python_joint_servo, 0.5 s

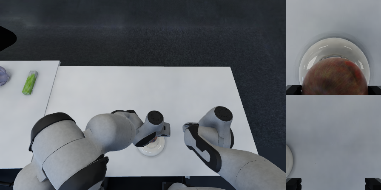R joints 6 -24 -25 -168 -16 146 42, 316 -330 199, 0 1 -100, 1 -100 -1, 76. L joints -45 12 -2 -147 1 159 -2, 308 -78 115, 0 0 -100, 0 -100 0, 76. Camera 55 -31 1070, 47 2 -88, 8 -100 2
right.servo_j([0.109, -0.410, -0.439, -2.936, -0.287, 2.540, 0.727])
right.gripper.move(0.076)
left.servo_j([-0.780, 0.209, -0.034, -2.565, 0.012, 2.771, -0.038])
left.gripper.move(0.076)

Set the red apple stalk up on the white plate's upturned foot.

right.gripper.move(0.078)
left.servo_j([-0.796, 0.225, -0.036, -2.581, 0.022, 2.806, -0.069])
left.gripper.move(0.072)
